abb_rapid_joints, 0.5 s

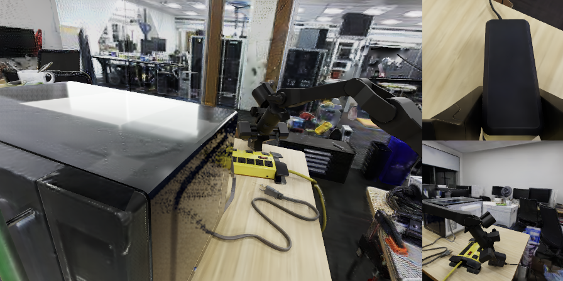R joints -31 148 128 -36 14 19, 514 -357 50, 34 -47 -81, -81 -58 1, 28. Camera 367 413 358, 37 -84 -39, -90 -44 9
MoveAbsJ [-31.1,148.3,128.2,-36.5,13.5,18.9], vmax, fine, tool0;
g_MoveTo 27.7;

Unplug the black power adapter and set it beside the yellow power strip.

MoveAbsJ [-31.1,147.7,127.6,-37.1,13.2,18.8], vmax, fine, tool0;
g_MoveTo 86.0;
